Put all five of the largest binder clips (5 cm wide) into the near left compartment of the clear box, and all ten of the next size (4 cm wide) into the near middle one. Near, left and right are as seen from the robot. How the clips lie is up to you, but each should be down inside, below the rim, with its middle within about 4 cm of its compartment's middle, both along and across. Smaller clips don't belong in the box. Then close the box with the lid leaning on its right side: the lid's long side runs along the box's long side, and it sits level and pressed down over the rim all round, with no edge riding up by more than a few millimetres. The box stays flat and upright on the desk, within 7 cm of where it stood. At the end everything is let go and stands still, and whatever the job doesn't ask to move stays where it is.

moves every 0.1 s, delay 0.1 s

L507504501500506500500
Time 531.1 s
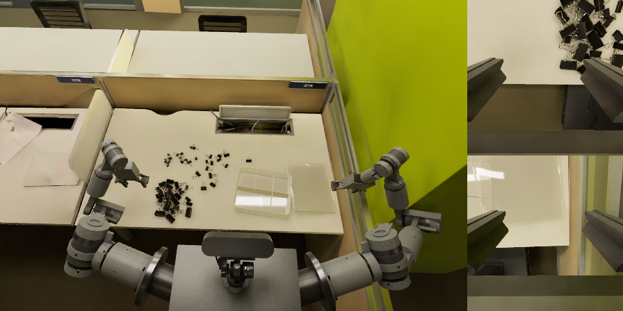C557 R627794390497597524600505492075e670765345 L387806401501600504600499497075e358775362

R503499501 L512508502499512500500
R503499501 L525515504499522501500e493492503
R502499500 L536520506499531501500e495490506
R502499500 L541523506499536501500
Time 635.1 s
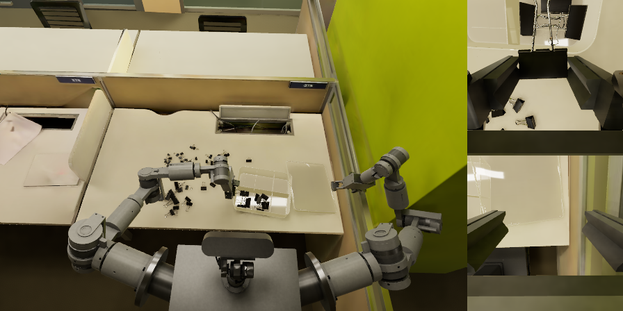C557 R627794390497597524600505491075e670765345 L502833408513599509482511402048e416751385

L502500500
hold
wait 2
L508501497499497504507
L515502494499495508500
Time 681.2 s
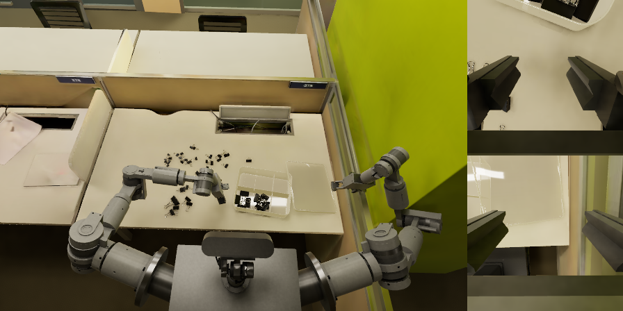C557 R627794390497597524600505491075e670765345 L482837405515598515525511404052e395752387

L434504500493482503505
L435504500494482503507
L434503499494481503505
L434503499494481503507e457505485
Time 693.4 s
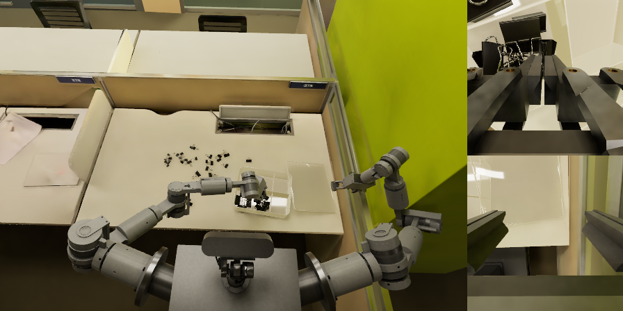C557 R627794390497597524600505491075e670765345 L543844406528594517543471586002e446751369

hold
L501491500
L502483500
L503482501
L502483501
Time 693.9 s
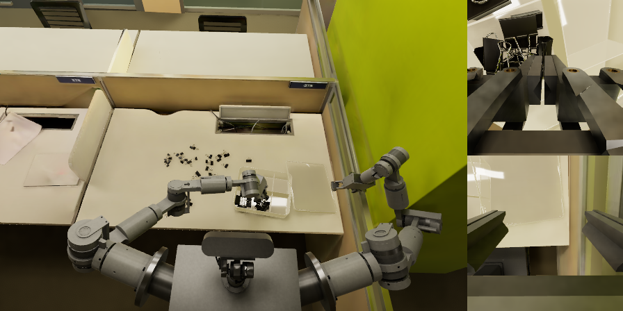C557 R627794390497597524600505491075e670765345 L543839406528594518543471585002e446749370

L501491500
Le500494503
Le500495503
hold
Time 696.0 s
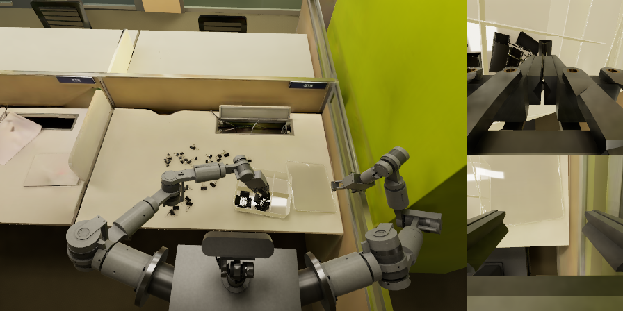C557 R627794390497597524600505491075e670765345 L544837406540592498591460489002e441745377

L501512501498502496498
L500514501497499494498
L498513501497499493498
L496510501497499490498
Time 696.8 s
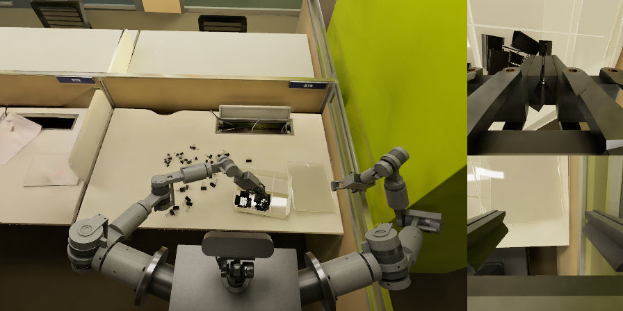C557 R627794390497597524600505491075e670765345 L542844407562577489577437493002e427756378

L495505501497499490498
L498503500498499495515
L499502500499499499515
L500500500500500500513
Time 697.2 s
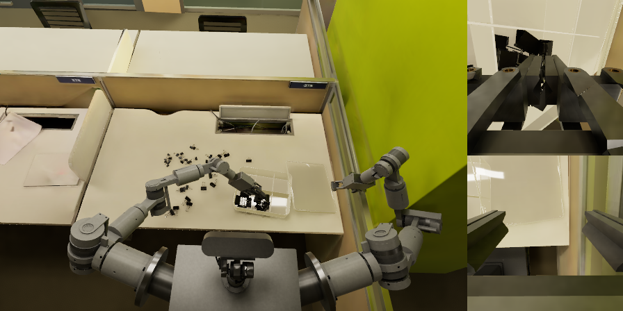C557 R627794390497597524600505491075e670765345 L541845407569571487571430497013e422761377

hold
hold
hold
L493494501
L487489501
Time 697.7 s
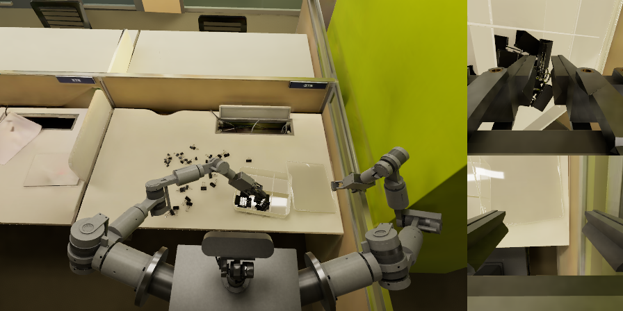C557 R627794390497597524600505491075e670765345 L541843406570570486571429497016e420761378

L488489497502500502506
L490490494504500504506
L495493485511499511513
L499497485511499511510
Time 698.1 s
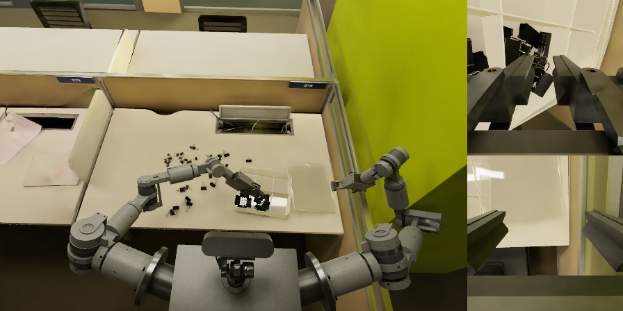C557 R627794390497597524600505491075e670765345 L536840404563577493577436495022e415757381

L500497482516500515507
L501495471521498521511
L503492467526500524511
L505490467524500524516
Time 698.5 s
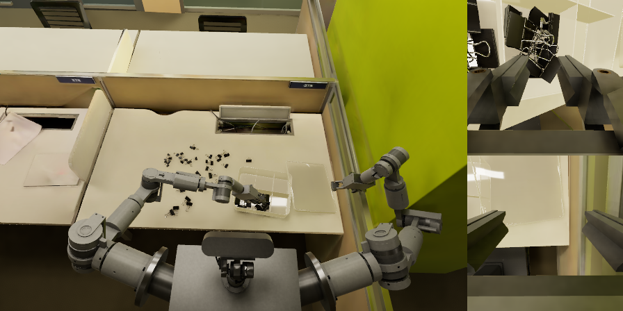C557 R627794390497597524600505491075e670765345 L536838392540590519591463483036e427750381

L503492468522499523511
L504493473516499516511e560493466
L504494481510500511506
L502498491505500505500
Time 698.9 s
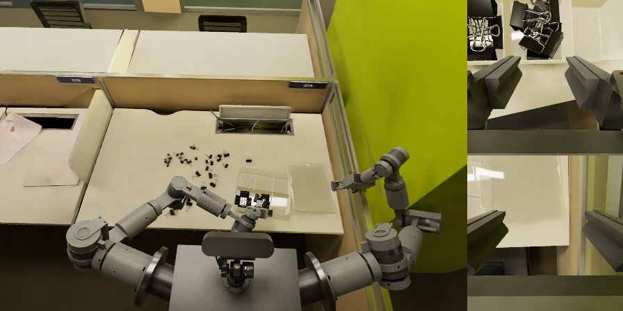C557 R627794390497597524600505491075e670765345 L537835382517589543597492478049e450745370

L501499498
hold
hold
hold
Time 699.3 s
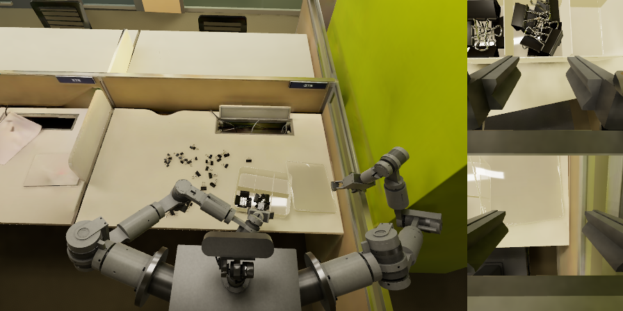C557 R627794390497597524600505491075e670765345 L537835380517588544597493478049e452744368

hold
L501503509495501498488
L501505519490502495488
L500507529485502493468
L500510536482503491478
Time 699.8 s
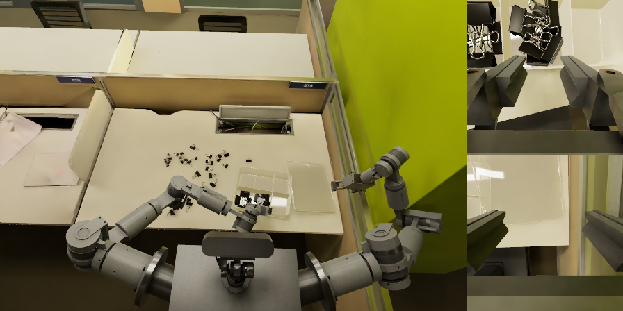C557 R627794390497597524600505491075e670765345 L538837388523592531596485475027e446745373

L500511534485501492473
L500511528488501494489
L501512518493500496500
L501513510
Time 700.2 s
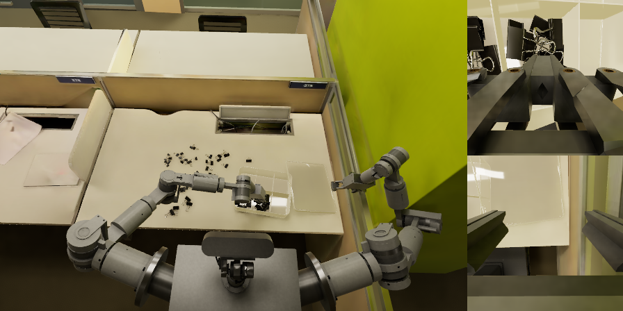C557 R627794390497597524600505491075e670765345 L538842401531594514593472478000e439746378

L501508509
L502502510
L502500510
L502500509
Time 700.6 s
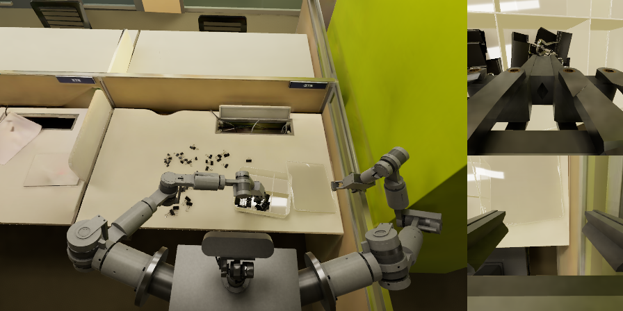C557 R627794390497597524600505491075e670765345 L539845405531594513593472478000e439746377

L501493502e502490504
L500486494e497487508
L497484487502500502517
L494486479504500504517
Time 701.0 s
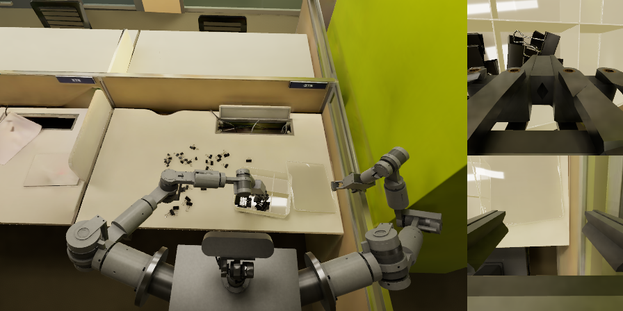C557 R627794390497597524600505491075e670765345 L539840402531594513594473479001e440743378

L492487473505500505540
L491489468505499505528
L493493478504499504527
L496495485503501503513
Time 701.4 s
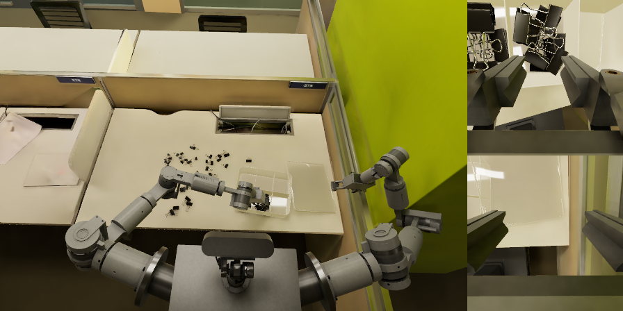C557 R627794390497597524600505491075e670765345 L535835390524595520596480478043e440740379

L498497493501500501508
hold
hold
hold
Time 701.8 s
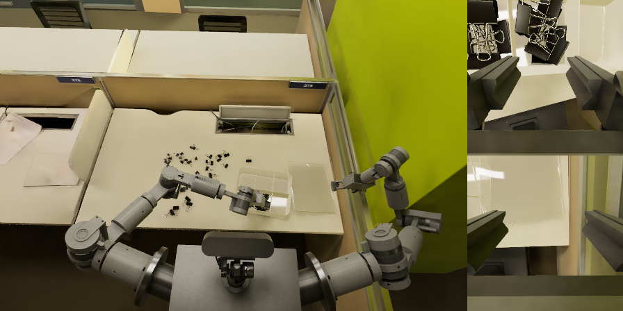C557 R627794390497597524600505491075e670765345 L535835388523595521596482478049e441739379

L501500503502507501500
L502501507505514503500
L503502514508524505500
L505502520511533506500
L506501522512536507500
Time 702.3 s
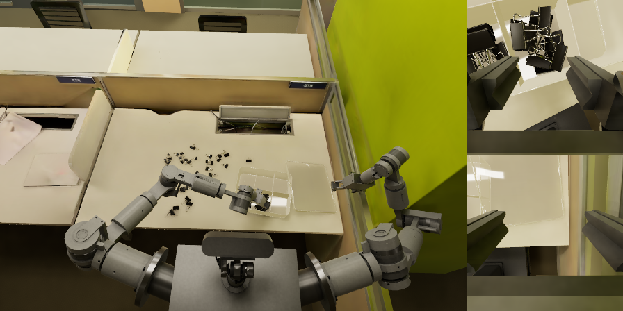C557 R627794390497597524600505491075e670765345 L536835394526594524581493442049e441737380

L505501523513538507500
L505502524513538507500
L505502524513538508500
L505502523513538507496e495500503
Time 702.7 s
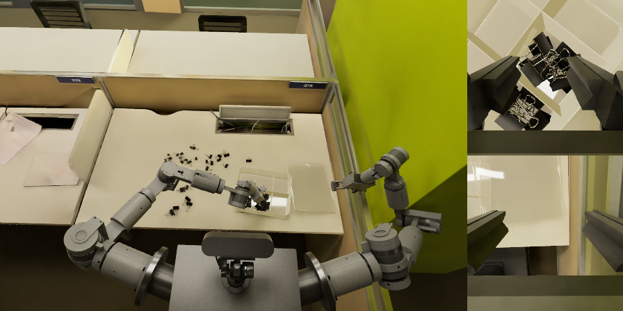C557 R627794390497597524600505491075e670765345 L539836404531591527533516407049e440734382

L506502523513538507500e494502503
L504503521511534507500
L504502517509530505500
L503501512507520503500
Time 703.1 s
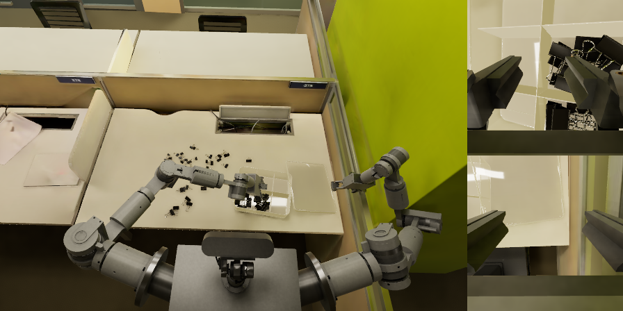C557 R627794390497597524600505491075e670765345 L542837413537590525478534409045e439733382

L501500508504512502500
L501500504502506501500
hold
hold
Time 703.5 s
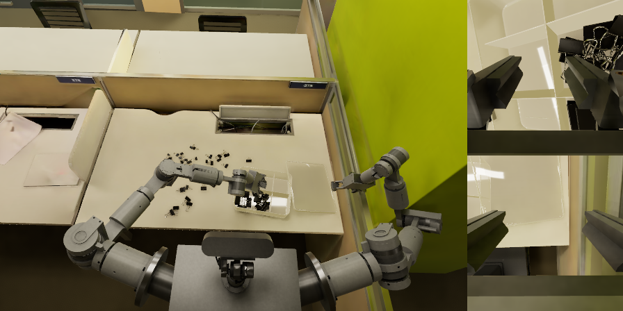C557 R627794390497597524600505491075e670765345 L542837416538589525469537413045e439733382

hold
L502511501
L505522502
L506525501
L505524502
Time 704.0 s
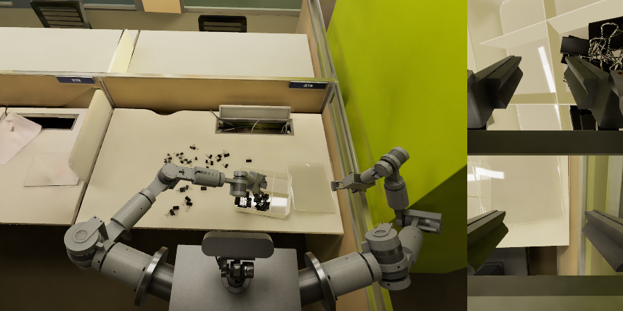C557 R627794390497597524600505491075e670765345 L544844417538589525469538413045e442737379

L504519501
L503513500
L504506498
L504502496
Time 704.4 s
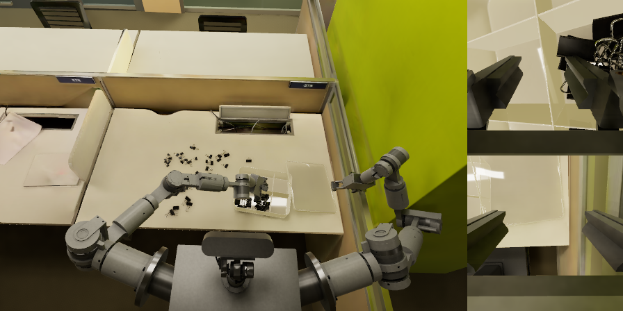C557 R627794390497597524600505491075e670765345 L546849417538589525469538413045e445742375

L505500495
L505501495
L505500496
L505500496
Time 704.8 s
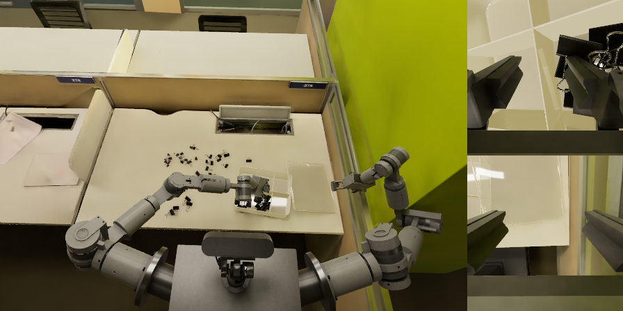C557 R627794390497597524600505491075e670765345 L548849416538589525469538413045e447742374

L500493499
L495486502
L487477503
L480469502
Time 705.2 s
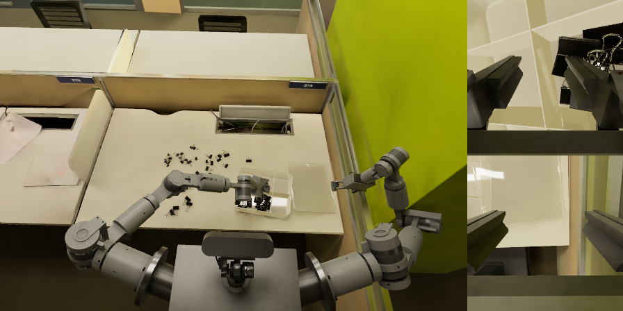C557 R627794390497597524600505491075e670765345 L545845414538589524469537412045e444738377

L483474503
L488482504
L494491502
L498498502
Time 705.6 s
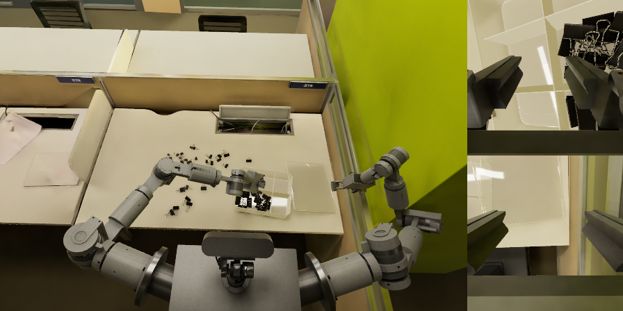C557 R627794390497597524600505491075e670765345 L540837415538589525469537413045e437732384

hold
hold
L491499500497500498500
L481498501495499495500
L463496503491499491500
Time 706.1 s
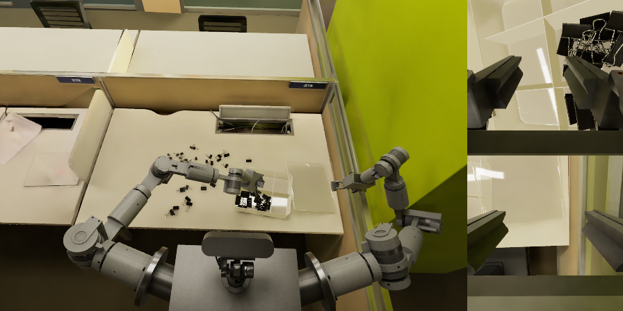C557 R627794390497597524600505491075e670765345 L536836416541589521470535411045e427732387

L448494504487499488500
L440494506486498486500
L435494509485497485500e410521498
L434495508484496485500e417528486
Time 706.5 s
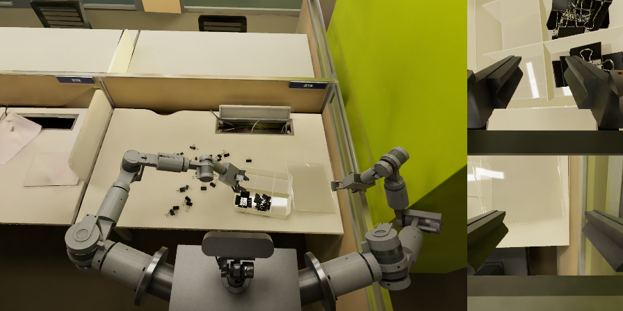C557 R627794390497597524600505491075e670765345 L513833418558581503475522406045e396737392

L436495505484496485500
L442497503485497488500
L451495502486497489500
L466497502491498492500
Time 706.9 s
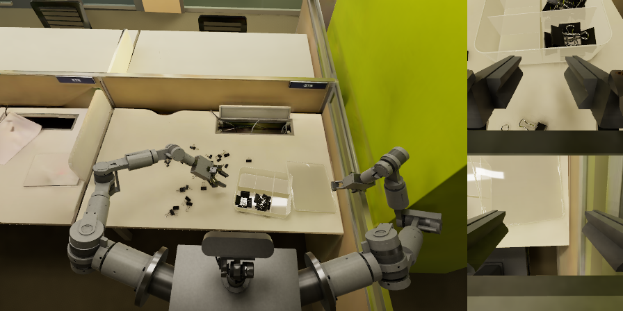C557 R627794390497597524600505491075e670765345 L489830421572569489480505402045e372746386

L479501500494499495500e490516489
L490500500497500497500e496510494
L498500500
hold
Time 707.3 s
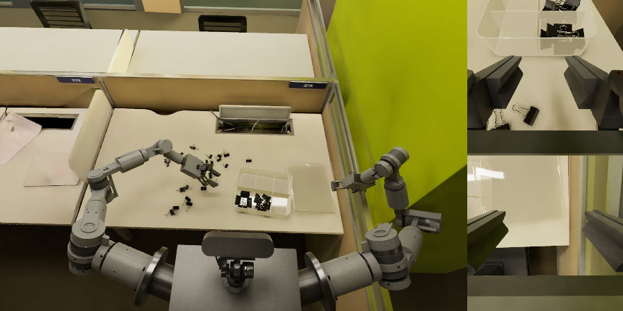C557 R627794390497597524600505491075e670765345 L483830422575564486482500402045e367751383

hold
hold
R498501497499498500500e501500499
R493507487496492501500e502502495
R486513474493484502500e505504490
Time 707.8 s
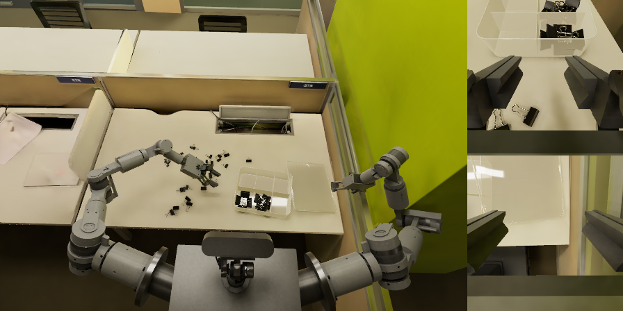C557 R625795388496598522600505497075e670766344 L483830422575564486482500402045e367751383

R479518461490478504500e507506486
R475519448488473506500e508507482
R473517436486469509500e510507479
R472512426484467512500e511506477
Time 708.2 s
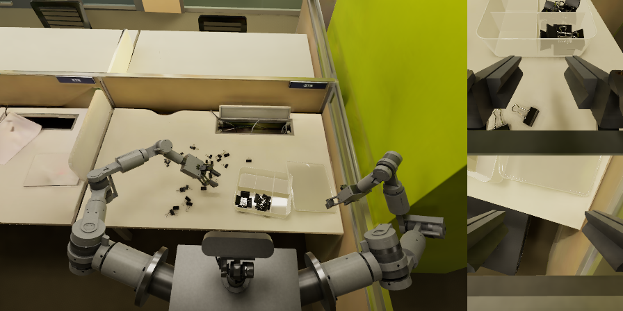C557 R614802367481598500592518535075e673768337 L483830422575564486482500402045e367751383

R473504418483467515500e511505476
R475495415482468518500e511504475
R478486416482471520500e511503475
R482477421483474521500e510502476
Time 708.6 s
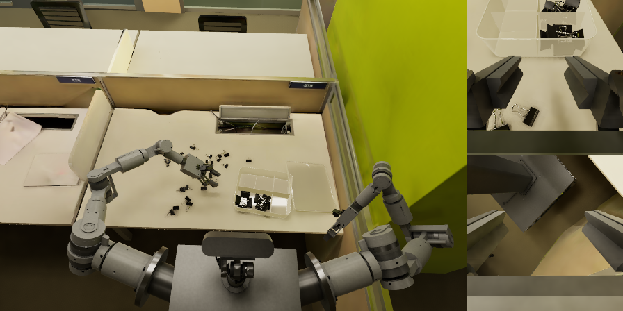C557 R602801332464586463557551565075e677770326 L483830422575564486481500402045e367751383

R487471429484478521500e509501478
R491468440486483520500e508500480
R494469454488488517500e507500483
R496475467491491512500e505499489
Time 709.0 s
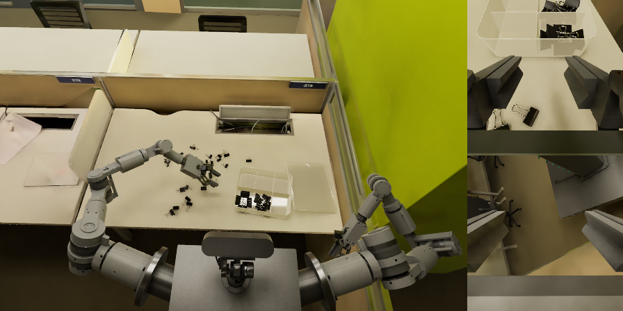C557 R596788307455563437519576563075e680770318 L483830422575564486481500402045e367751383

R498485482495495507500e503499495
R499494494498499503500e501500497
hold
hold
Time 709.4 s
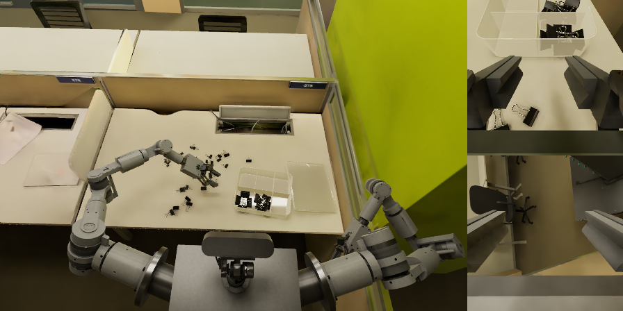C557 R596784302454557433511579560075e682769315 L483830422575564486481500402045e367751383

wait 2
R502499495498499500500e504496497
R506496481493498501500e516485488
R510490464486499501500e530468476
R513483451479501501500e540450468
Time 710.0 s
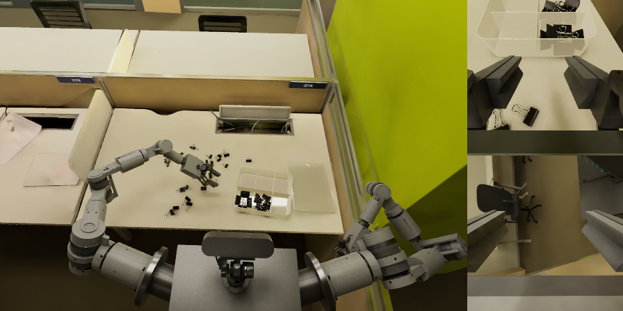C557 R597782294453549426508585551075e688761310 L483830422575564486481500402045e367751383

R514476446474504501500e543432467
R513472449472510497500e540415471
R509473457472516493500e531404479
R509480466475519488500e519399492
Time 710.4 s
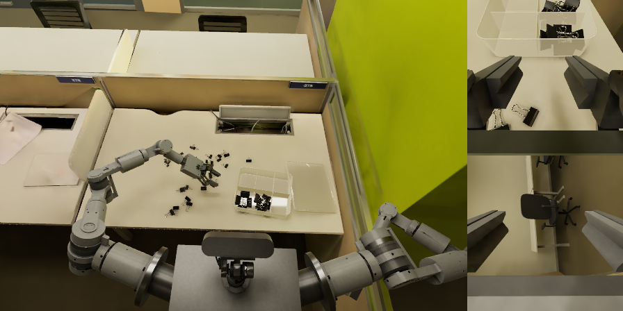C557 R601771273442518420512598514075e702730299 L483830422575564486481500402045e367751383

R512489475479520484500e507402505
R518500481484518480500e496411516
R523506482488514479500e490427521
R522508486492509482500e488448519
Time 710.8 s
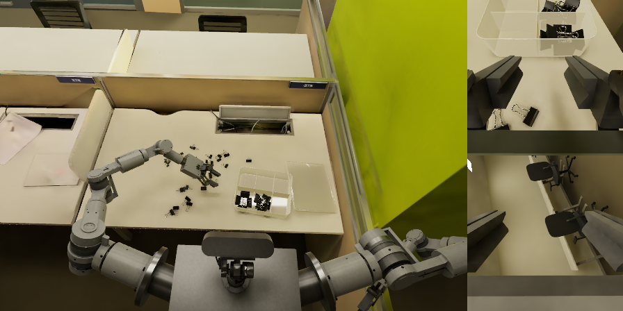C557 R607770263426516434535592483075e705695301 L483830422575564486481500402045e367751383

R515505491495505489500e491471514
R507501497498502496500e496489505
hold
hold
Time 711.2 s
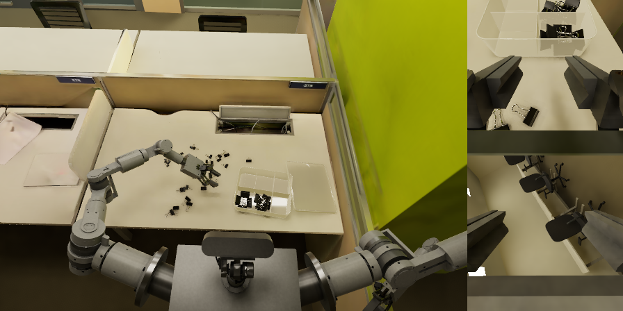C557 R611771261425520437543587477075e702684305 L483830422575564486481500402045e367751383

hold
hold
R503500501501499500500e499496502
R511501506504496498500e496488505
R522502512508493496500e491476507
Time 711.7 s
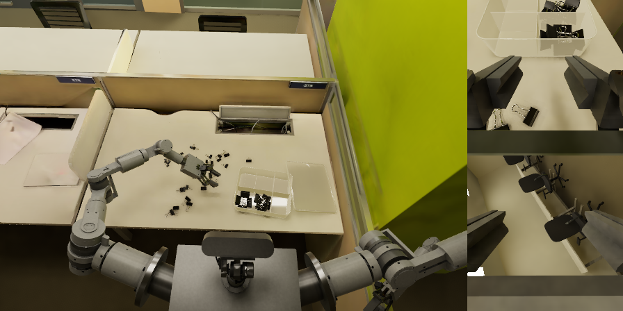C557 R613772262427523436545587480075e701680306 L483830422575564486481500402045e367751383

R531503520511491495500e486466506
R537501526514490493500e481458501
R542497531517490491500e475448492
R544493537519491490500e471445478
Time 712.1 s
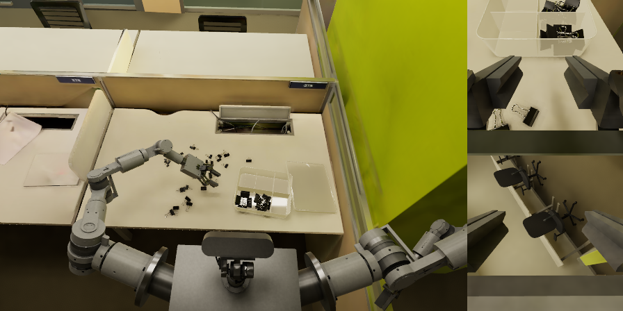C557 R629772272440543433555583505075e693664305 L483830422575564486481500402045e367751383

R543488538520493489500e467446463
R539484535522496488500e464450449
R534480530522499488500e462459436
R528479525522501490500e463472429
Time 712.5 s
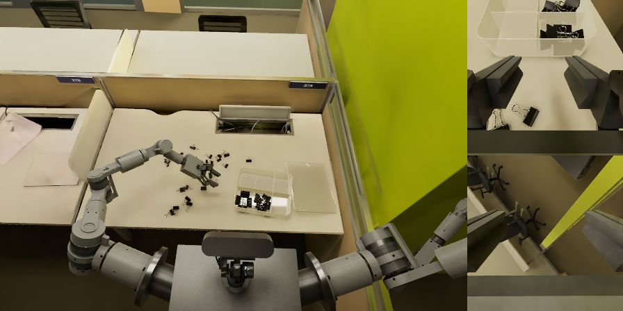C557 R646765286455571446567567532075e679645287 L483830422575564486481500402045e367751383

R522480519521503492500e465485428
R516482514518504493500e468495432
R511486509515504495500e474503442
R508490505512504497500e479505456
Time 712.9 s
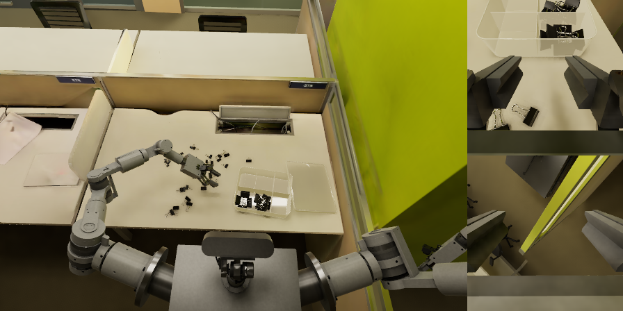C557 R653757291461587469575549544075e665640263 L483830422575564486481500402045e367751383

R504494503507502498500e487505473
R501498501e495502490
hold
hold
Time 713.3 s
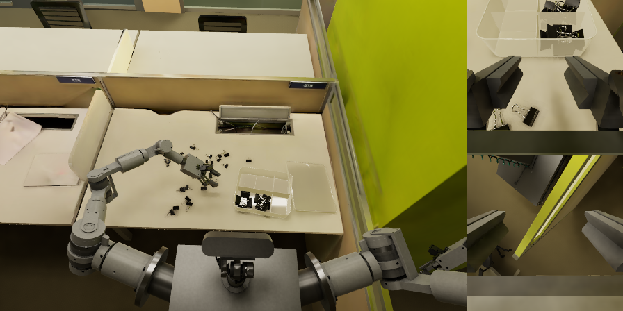C557 R655755292463589475577545545075e660641254 L483830422575564486481500402045e367751383

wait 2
R501499500e498500498
R503496500500498498500e496497500
R506493500500495496500e491492503
R509489501499492494500e488488507
R512484502498489491500e485485510
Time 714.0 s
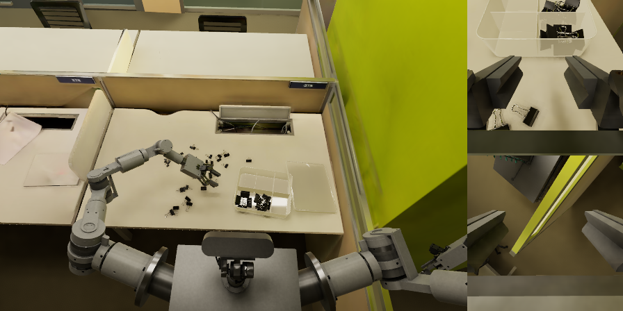C557 R657753292469591472576541550075e657638256 L483830422575564486481500402045e367751383

R514481503497486489500e480482513
R515477505496484488500e477480516
R515473507495482487500e473479519
R514470510494480486500e469478522
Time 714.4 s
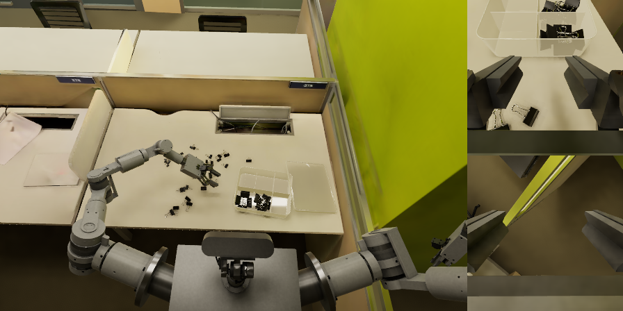C557 R663743294493592462569532565075e648630264 L483830422575564486481500402045e367751383

R513468513492478485500e466478526
R511466516490476485500e464479531
R509464520489475484500e461481533
R505464524487474483500e457483537
